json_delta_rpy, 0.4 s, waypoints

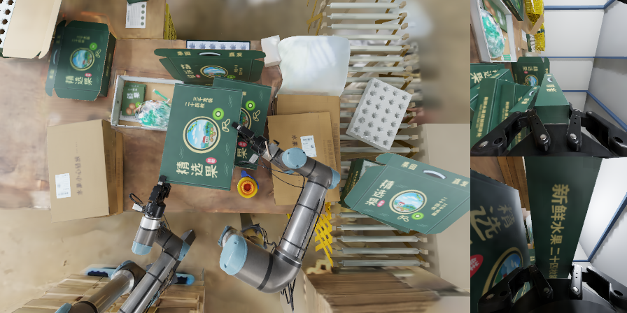R 642 -417 439, 82 57 0, 0 0 100, 64. L 530 -66 435, 79 -61 -2, 1 -1 100, 64. Camera 448 -354 1225, 8 -3 -100, -34 -94 0

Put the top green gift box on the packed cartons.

{"right": {"position": {"x": 38.6, "y": 166.8, "z": 0.0}, "rotation": {"roll": -0.1, "pitch": 0.1, "yaw": 2.7}, "grip": 0.29}, "left": {"position": {"x": 25.8, "y": 160.7, "z": 0.0}, "rotation": {"roll": -0.2, "pitch": -0.6, "yaw": 10.8}, "grip": 0.29}}
